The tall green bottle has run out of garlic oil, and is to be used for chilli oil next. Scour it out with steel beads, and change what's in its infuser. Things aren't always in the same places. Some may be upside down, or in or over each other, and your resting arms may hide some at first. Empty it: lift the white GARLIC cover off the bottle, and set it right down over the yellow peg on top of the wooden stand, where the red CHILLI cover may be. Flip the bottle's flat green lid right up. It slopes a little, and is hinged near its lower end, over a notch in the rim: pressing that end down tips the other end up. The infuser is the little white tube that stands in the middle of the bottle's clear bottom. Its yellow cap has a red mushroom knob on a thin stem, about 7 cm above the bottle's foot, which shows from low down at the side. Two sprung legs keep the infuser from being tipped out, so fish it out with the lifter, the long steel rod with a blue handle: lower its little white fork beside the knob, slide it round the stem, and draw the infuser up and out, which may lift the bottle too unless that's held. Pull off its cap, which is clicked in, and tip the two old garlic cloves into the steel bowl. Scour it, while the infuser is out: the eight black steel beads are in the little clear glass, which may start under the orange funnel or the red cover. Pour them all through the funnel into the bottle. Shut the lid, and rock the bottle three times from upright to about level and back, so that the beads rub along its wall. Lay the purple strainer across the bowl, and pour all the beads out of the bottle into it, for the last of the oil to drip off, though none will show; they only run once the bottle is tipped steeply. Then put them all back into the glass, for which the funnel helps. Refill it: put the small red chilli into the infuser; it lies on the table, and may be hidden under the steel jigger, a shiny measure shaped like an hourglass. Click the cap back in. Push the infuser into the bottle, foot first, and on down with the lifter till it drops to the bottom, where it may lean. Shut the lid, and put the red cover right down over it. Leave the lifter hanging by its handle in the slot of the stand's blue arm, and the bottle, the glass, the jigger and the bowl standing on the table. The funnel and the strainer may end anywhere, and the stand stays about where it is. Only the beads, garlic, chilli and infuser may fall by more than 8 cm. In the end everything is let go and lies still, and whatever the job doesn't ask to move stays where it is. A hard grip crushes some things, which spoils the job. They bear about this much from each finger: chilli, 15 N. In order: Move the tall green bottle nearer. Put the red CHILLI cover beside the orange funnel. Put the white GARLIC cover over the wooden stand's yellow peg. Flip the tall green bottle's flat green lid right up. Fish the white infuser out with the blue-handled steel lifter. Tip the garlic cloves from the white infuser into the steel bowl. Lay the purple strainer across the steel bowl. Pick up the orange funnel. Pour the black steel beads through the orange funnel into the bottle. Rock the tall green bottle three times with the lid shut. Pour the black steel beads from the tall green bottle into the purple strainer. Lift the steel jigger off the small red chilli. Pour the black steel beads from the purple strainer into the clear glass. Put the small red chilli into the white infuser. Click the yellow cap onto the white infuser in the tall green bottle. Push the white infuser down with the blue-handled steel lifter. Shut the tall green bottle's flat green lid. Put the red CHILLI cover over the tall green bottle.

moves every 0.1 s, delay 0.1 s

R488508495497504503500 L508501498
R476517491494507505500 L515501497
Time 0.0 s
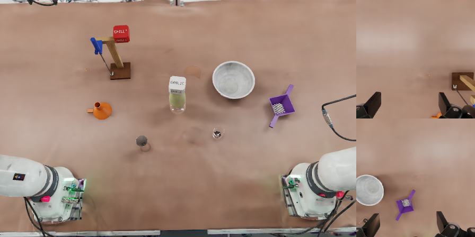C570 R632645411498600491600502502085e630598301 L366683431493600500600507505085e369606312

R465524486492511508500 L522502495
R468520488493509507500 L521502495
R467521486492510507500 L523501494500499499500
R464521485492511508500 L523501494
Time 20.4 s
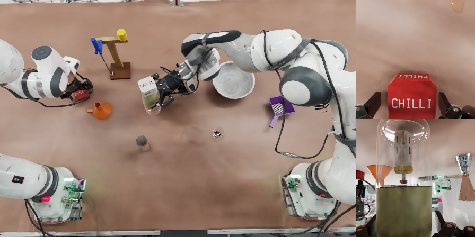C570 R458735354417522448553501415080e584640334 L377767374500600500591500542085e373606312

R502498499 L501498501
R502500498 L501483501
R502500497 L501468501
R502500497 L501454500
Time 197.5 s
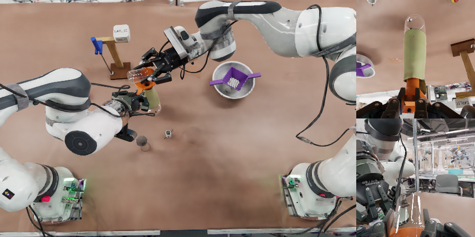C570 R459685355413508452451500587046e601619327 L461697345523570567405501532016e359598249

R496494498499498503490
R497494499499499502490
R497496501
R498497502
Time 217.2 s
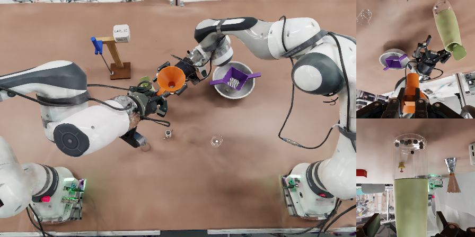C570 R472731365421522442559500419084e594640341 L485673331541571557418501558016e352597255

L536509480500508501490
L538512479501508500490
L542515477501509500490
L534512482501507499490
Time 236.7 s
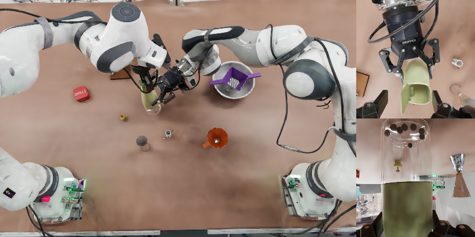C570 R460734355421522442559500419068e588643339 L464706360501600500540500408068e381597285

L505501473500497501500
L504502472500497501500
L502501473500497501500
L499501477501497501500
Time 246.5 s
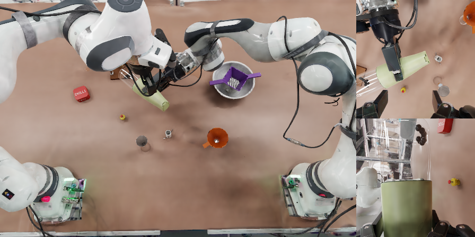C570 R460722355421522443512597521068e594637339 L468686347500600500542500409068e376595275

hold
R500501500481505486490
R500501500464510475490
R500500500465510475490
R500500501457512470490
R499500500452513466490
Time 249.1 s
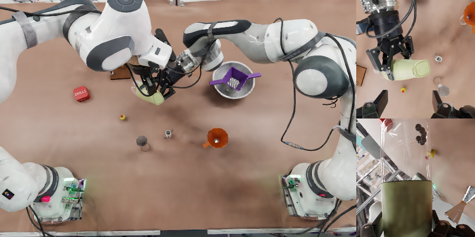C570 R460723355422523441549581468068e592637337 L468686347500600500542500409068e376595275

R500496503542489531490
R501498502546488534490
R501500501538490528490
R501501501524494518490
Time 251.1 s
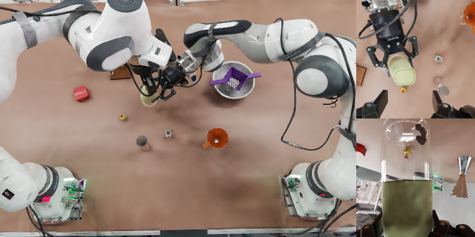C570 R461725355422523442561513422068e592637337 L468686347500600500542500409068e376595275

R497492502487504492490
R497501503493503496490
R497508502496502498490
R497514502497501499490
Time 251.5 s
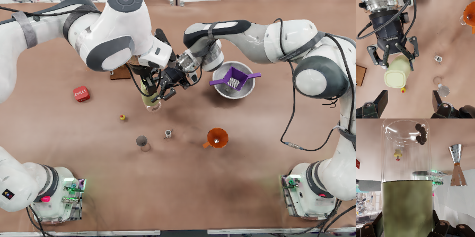C570 R461725355422523442560503420068e591637337 L468686347500600500542500409068e376595275

R496512501497501499490
R495513501497501500490
R494511502
R493510504
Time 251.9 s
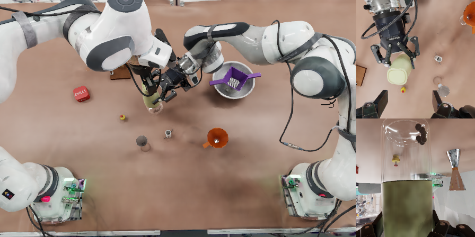C570 R462729354422524442560500420068e590639338 L468686347500600500542500409068e376595275

R493510504
R493510505
R493510504
R493509504
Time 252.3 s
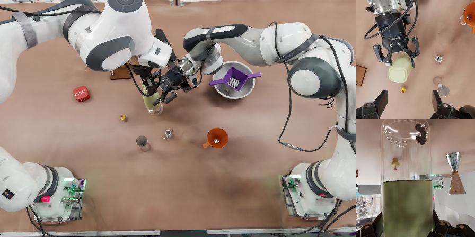C570 R462732355422523442560500420068e590641339 L468686347500600500542500409068e376595275

R493506504
R493504504
R493503504
R494503503
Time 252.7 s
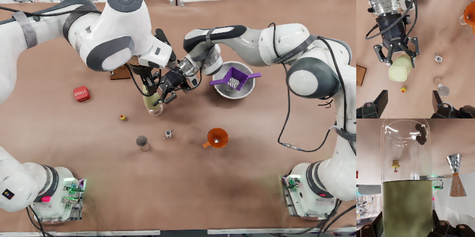C570 R462733355422523442560500420068e589642339 L468686347500600500542500409068e376595275

R494503503
R494503503
R494503503
R495503502
R497503502
R499503502
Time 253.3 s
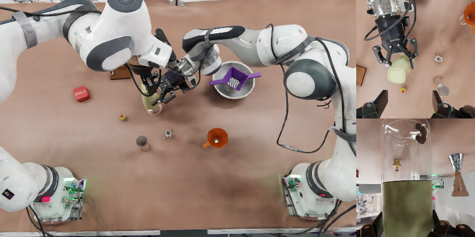C570 R460733355422522442559500420068e588643339 L468686347500600500542500409068e376595275

R500503502
R501503501
R500503501
R500503501
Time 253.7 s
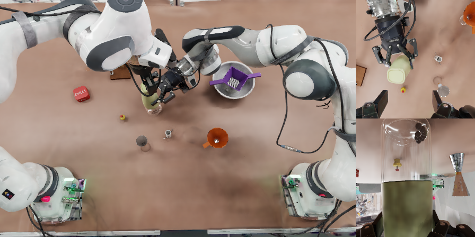C570 R460733355421522442559500420068e588643339 L468686347500600500542500409068e376595275

R500503501
R500503501
R500503501
R500503501
R500503501
R500503501 L498514505
R500503501 L496528510
R500503501 L494533512
R500503501 L492541515
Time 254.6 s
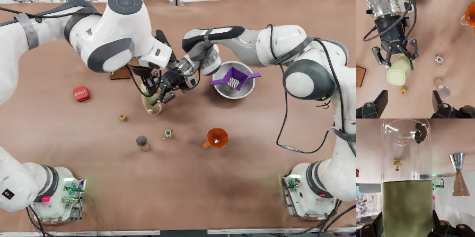C570 R460733355421521442559500420068e588643339 L468690349500600500543500410068e377595277

R500503501 L491541517
R500503501 L491538517
R500503501 L492533514500503501500
R500503501 L493528511501504501500
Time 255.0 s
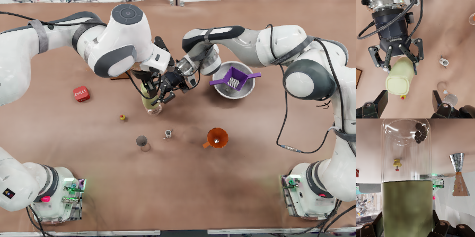C570 R460733355421521442559500420068e588643339 L467702352501600499545498411068e379596280

R500503501 L494522509501504501500
R500503501 L494516508502504501500
R500503501 L493513507502504501500
R500503501 L493511507502504501500
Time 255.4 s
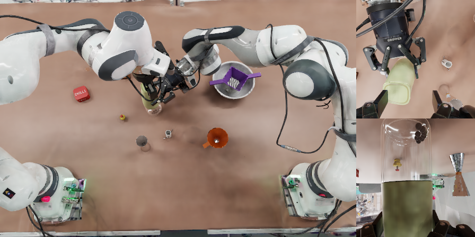C570 R460733355421521442559500420068e588643339 L467708352501600498545498411068e381596283

R500503501 L493511507502504501500
R500503501 L493512507502504501500
R500503501 L494512508502504502500
R500503501 L494512508502504502500
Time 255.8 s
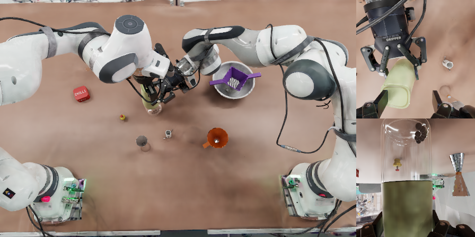C570 R460733355421521442559500420068e588643339 L466710352501600499545498411068e381597283

R500503501 L494510507502504502500
R500503501 L494510506501504502500
R500503501 L494509506501504502500
R500503501 L494509506501504501500
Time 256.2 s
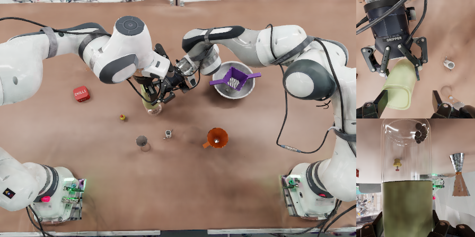C570 R460733355421521442559500420068e588643339 L466710352501600499545499410068e381597283

R500503501 L494509506501504501500
R500503501 L494509506501504502500
R500503501 L494509504500503502500
R500503501 L495509504
R500503501 L496508502
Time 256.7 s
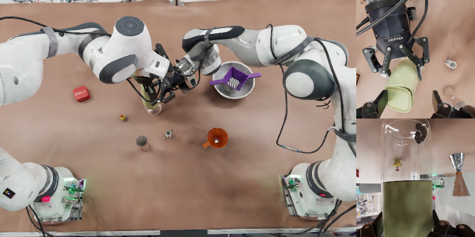C570 R460733355421521442559500419068e588643339 L466711354501600500543500410068e381597284

R500503501 L497506500
R500503500 L500500500500500500500
R500503500 L500500500
R500503500
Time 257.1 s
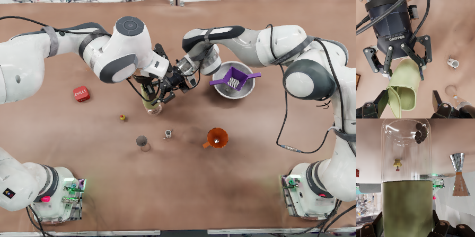C570 R460733355421521442559500419068e588643339 L465712354500600500542500409068e381597284

R500503500
R500503500 L500490499
R500503500 L500479498
R500503500 L500479498
R500503500 L500479498
R500503500 L500479498
R500503500 L499480498
R500503500 L495482508
R500503500 L490488518
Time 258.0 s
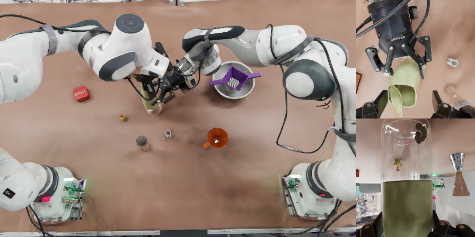C570 R460733355421521442559500419068e588643339 L465708355500600500542500409068e381597284

R500503500 L487495525
R500503500 L487501527
R500503500 L489503524
R500503500 L495504516
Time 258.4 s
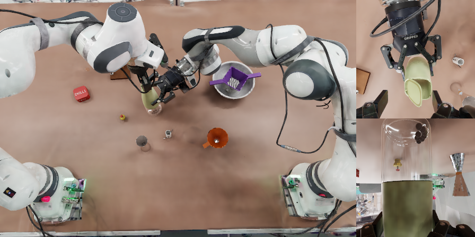C570 R460733355421521442559500419068e588643339 L460706362500600501542501409068e380596284

R500503500 L499505514
R500503500 L501506512
R500503500 L501507513
R500503500 L500508514
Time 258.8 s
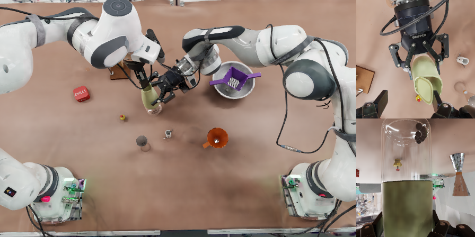C570 R460733355421521442559500419068e588643339 L459705364501600501542501409068e380597284

R500503500 L499508515
R500503500 L499508515
R500503500 L500507514
R500503500 L501507511
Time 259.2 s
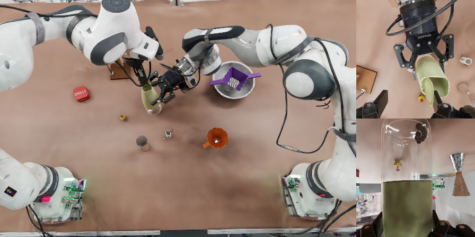C570 R460733355421521442559500419068e588643339 L457706367501600501542500409068e380597286

R500503500 L502506508
R500503500 L503506506
R500503500 L503506505
R500503500 L503507505
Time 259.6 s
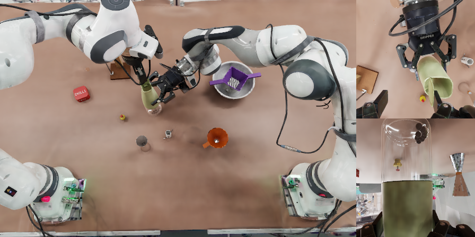C570 R460733355421521442559500419068e588643339 L457706368501600500542500409068e380597287

R500503500 L502507505
R500503500 L502506505
R500503500 L502505504
R500503500 L501502503
R500503500
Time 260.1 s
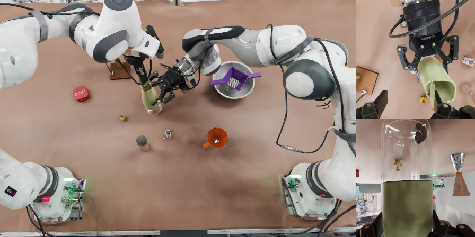C570 R460733355421521442559500419068e588643339 L458708369500600500542500409068e381598288

R500503500
R500503500 L499498499
R500503500 L499498499
R500503500 L499499498
R500503500 L499499498
R500503500 L499499498
R500503500 L499499498
R500503500 L499499498
R500503500 L499499498
R500503500 L499484498
R500503500 L499469498
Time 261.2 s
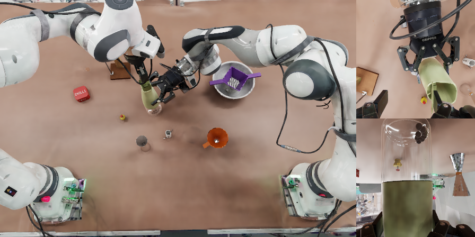C570 R460733355421521442559500419068e588643339 L458707369500600500542500409068e381598288

R500503500 L499455499
R500503500 L500462499
R500503500 L500461497
R500503500 L499462493
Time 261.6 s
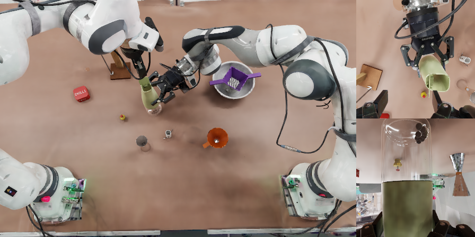C570 R460733355421521442559500419068e588643339 L457695369499600501542501409068e379597285

R500503500 L500464492
R504488502502500500490 L499472487
R507474505503500500490 L498481481
R510463506504500501490 L498490477
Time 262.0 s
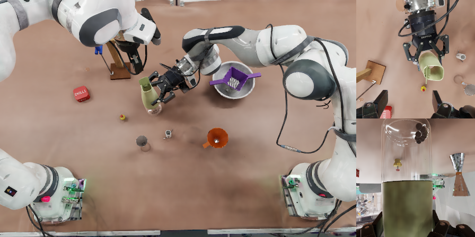C570 R460733356421522443559501419068e588642339 L455686368498600501542502409068e377596281

R522461512508499503490 L498496473
R536462514510497506490 L497499470
R546466515511496507490 L496500469498500498500
R554471514512496507490 L496500467498499497500
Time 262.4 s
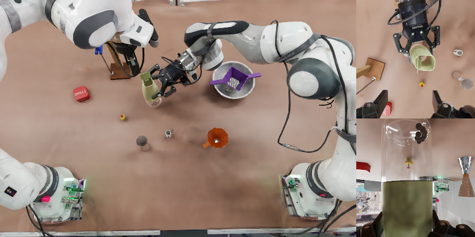C570 R463729364419526447557514419068e591639338 L454684363497600501541502409068e374595277

R557473511512494508490 L496499467498499497500
R555473507511494507490 L496500467498498497500
R555473505511493507490 L499511463498497497500
R554473505512493507490 L503523459498496497500
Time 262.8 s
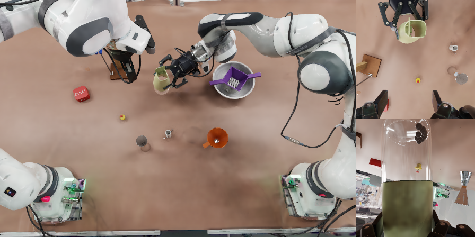C570 R476727374417527451555531423068e598635339 L452683356497600501540502409068e372595272

R553473504512493507490 L506531457499495497500
R553473504512493507490 L509537457499495496500
R554473504512493507490 L510538458500495496500
R553473503511493507490 L509537460500495496500
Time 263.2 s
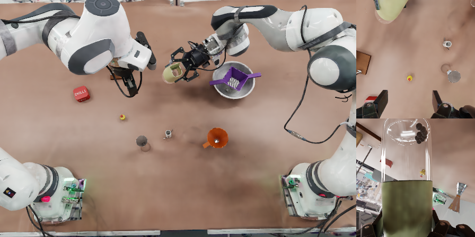C570 R488726382416528454554547430068e603632340 L453692345496600500542501409068e370594268

R553473504511493507490 L508536460500494496500
R553473504512493507490 L508535460500494496500
R551473503512493507490 L508534461500494495500
R551473503512493507490 L507534460500494495500
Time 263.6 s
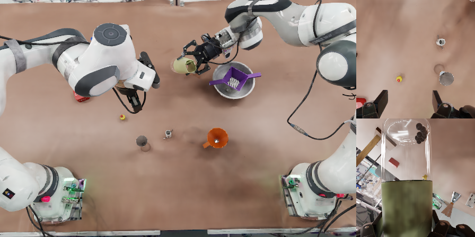C570 R500725391414529457551561440068e609630341 L455702336496600500544501410068e370595266

R552473503512493508490 L507534460500494496500
R551474503511493507490 L506533461500494496500
R551474503511493507490 L507534461501494496500
R551474504512493508490 L507534461500493496500
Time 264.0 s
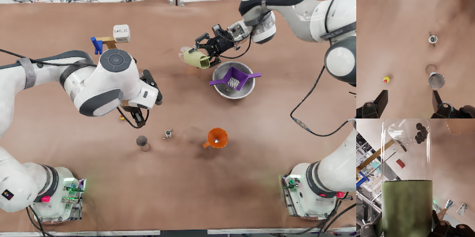C570 R512723398413529460547574452068e615629342 L456712326497600500547501412068e370595264

R548474504512493508490 L507534461500493496500
R548473505512493508490 L506535465500494496500
R548473506512493508490 L506537470500494496500
R546473507511493508490 L507537473499495497500
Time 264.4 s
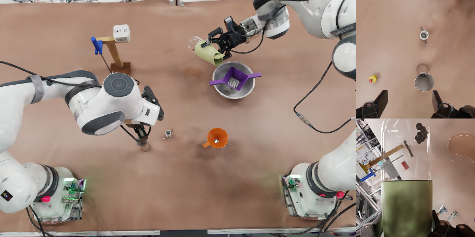C570 R525722406412529463542584465068e620628343 L457721316497600501549503413068e371595264

R546477508511493508490 L507537480498495497500
R546482509512493508490 L507536486498496497500
R538486505509493507490 L507531491498496497500
R526500498504493506490 L506526494498496498500
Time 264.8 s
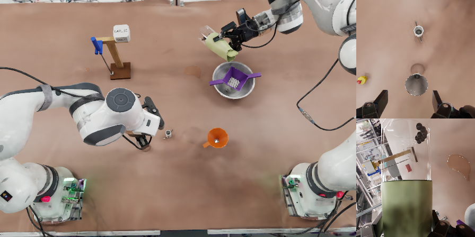C570 R537721413411529466537591480068e624629344 L457730313498600501550502413068e373595266

R515510492500494504490 L506521495499496498500
R507512487498494503490 L506516497499497498500
R504503486503494506490 L505511498500497498500
R504492487509495509490 L504508498500497498500
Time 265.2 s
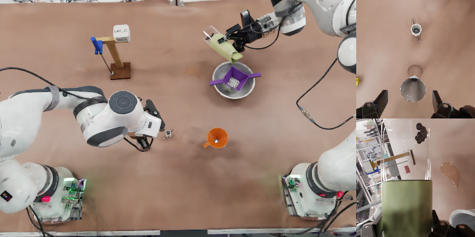C570 R540728413410528465534593484068e626633346 L458734312498600499551500414068e376595269

R505483488514495511490 L503507499500497498500
R505477489516497513490 L503506499501497498500
R505474488517498515490 L503506499501497498500
R505474486517498515490 L502506498
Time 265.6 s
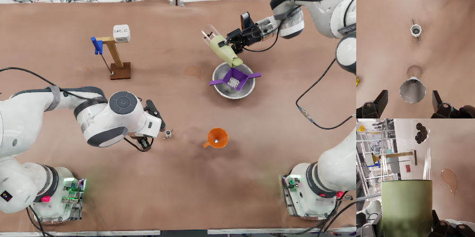C570 R540730414409526467526597504068e627634347 L458734312499600500552500414068e377595270

R505475483517498515490 L501505498
R505474483517499515490 L501503499
R505474481517499516490
R506473479517499516490
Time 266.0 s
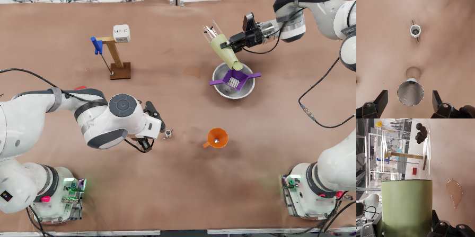C570 R541729413406520471513596525068e630634347 L459736311500600500553500415068e377595270

R508472476517498515490
R509471475517498515490
R507471477510498512490
R507469476509498512490
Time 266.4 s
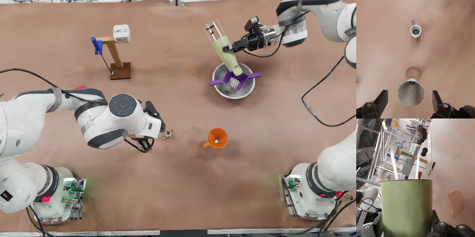C570 R542730411404515475503590544068e633634347 L459736311500600500553500415068e377595270

R507468476510498513490
R506468476509497512490
R507468476510497513490
R507468476510497513490
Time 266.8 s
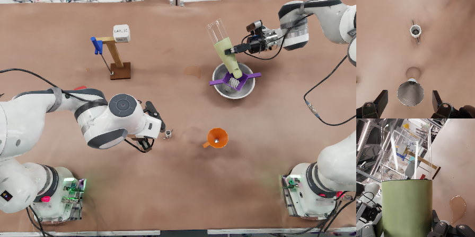C570 R543729409404511476496583556068e635634347 L459736311500600500553500415068e377595270

R507468477509498513490
R506470479505498510490
R504471481501498508490
R503471483498498507490
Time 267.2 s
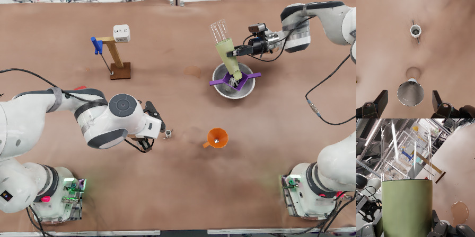C570 R544728408403508476491576564068e636634347 L459736311500600500553500415068e377595270

R502471483497498506490
R502472483497498506490
R503472483497498505490
R504476485497498504490
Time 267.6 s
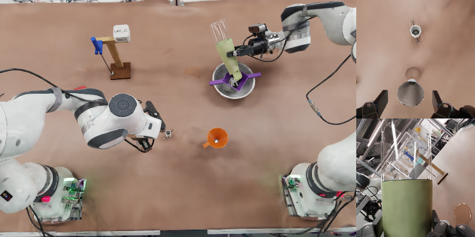C570 R544725406403504475487576563068e637633346 L459735311500600500553500415068e377595270

R504482489498499502490
R502490493
R500496497
R498501499
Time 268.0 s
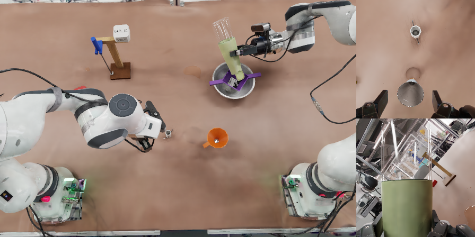C570 R546720403403502475485576563068e638631344 L459735311500600500553500415068e377595270

R498503501
R498503503
R499503504
R499503504
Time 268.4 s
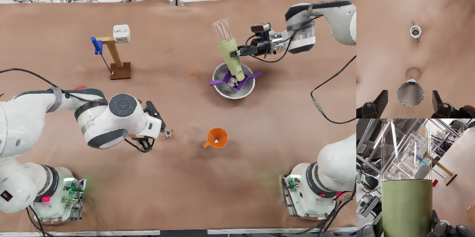C570 R545720403403502474485577562068e638630344 L459735311500600500553500415068e377595270

R499503504
R499503504
R499503504
R499503504
R499503503
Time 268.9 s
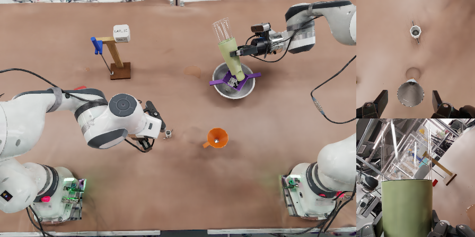C570 R545720403403502475486577562068e638630344 L459735311500600500553500415068e377595270

R499503502
R499502501
hold
hold
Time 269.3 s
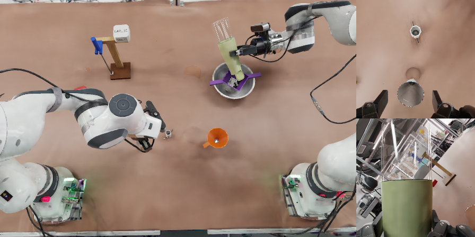C570 R545721404403502475485577562068e638631345 L459735311500600500553500415068e377595270

hold
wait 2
R499501502494500496490
R497501505488499493490
R495502508483499490490
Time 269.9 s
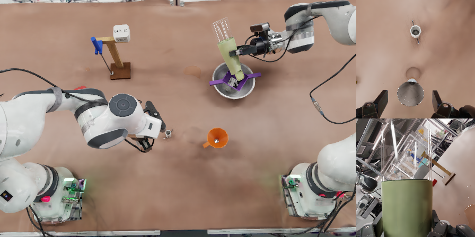C570 R545722404403503475487581558068e637631345 L459735311500600500553500415068e377595270

R494502509482499488490
R494503508482499487490
R495504506481498486490
R496504505481498486490
